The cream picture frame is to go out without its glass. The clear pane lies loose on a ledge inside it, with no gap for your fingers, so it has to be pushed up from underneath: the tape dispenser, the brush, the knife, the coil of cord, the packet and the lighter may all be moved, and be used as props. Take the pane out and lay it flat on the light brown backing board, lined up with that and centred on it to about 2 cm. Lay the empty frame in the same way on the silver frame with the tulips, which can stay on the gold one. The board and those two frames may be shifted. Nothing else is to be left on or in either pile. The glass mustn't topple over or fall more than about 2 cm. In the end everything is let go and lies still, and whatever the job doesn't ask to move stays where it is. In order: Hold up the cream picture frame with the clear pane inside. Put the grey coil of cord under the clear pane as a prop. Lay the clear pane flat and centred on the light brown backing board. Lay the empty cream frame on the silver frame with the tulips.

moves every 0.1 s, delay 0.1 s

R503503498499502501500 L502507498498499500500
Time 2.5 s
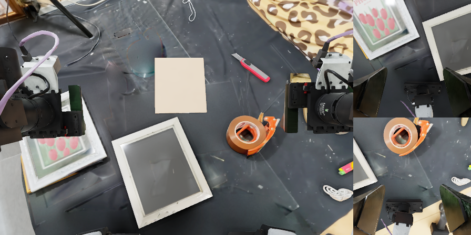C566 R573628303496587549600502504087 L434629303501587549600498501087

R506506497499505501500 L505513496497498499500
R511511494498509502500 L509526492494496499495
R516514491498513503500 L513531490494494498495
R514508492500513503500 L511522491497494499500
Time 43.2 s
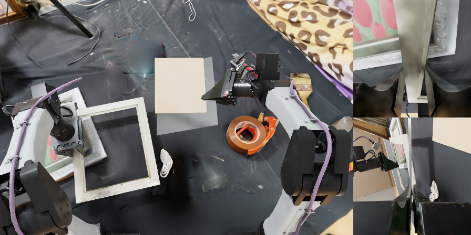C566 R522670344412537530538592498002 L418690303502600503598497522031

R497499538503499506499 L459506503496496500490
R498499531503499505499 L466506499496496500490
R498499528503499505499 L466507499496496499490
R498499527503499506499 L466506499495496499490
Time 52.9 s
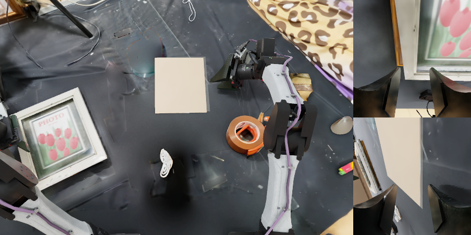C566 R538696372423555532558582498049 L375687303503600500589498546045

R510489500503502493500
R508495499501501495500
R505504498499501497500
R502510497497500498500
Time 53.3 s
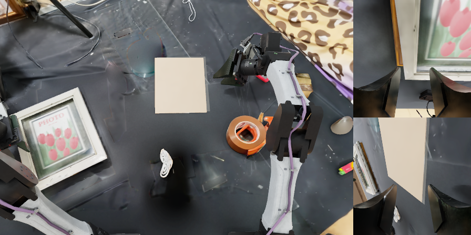C566 R540690373427558536562578502049 L375687303503600500589498546045

R500510497
R499508498
R498507499
R498506500
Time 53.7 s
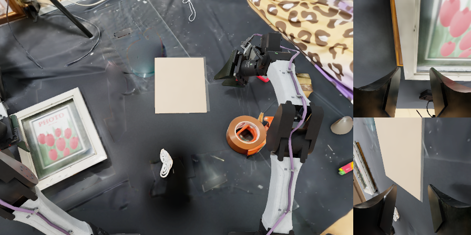C566 R541691372428559535563577500049 L375687303503600500589498546045

R498506500
R498506500
R498506500
R499506500
R499505500
R499505500
R499505500
R499504500
R499502500
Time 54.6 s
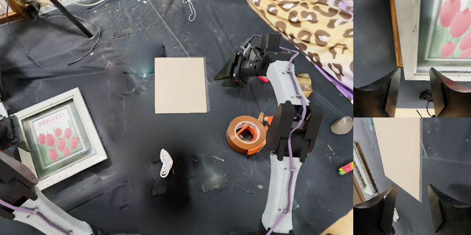C566 R541693372428560535563577499049 L375687303503600500589497546045

hold
R499498500
R499498500
hold
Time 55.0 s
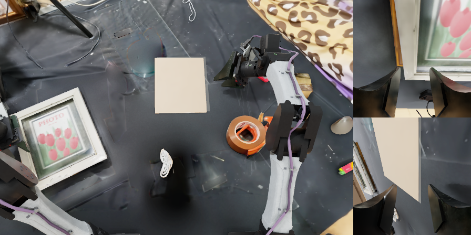C566 R541693372428560535563577499049 L375687303503600500589497546045

hold
hold
hold
hold
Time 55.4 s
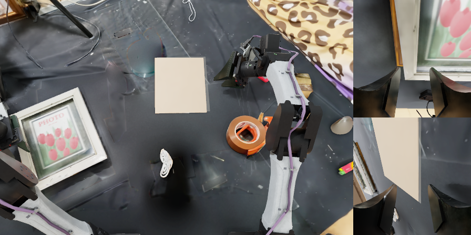C566 R541693372428560535563577499049 L375687303503600500589497546045

hold
hold
hold
hold
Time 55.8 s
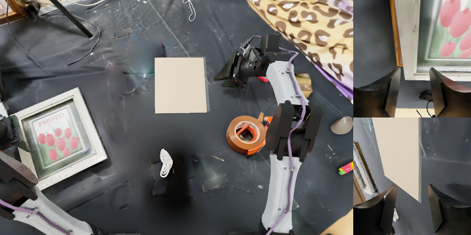C566 R541693372427559534563578499049 L375687303503600500589497546045

hold
hold
hold
hold
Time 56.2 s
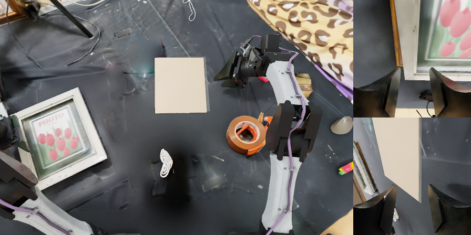C566 R541693372427559534563578499049 L375687303503600500589497546045

done
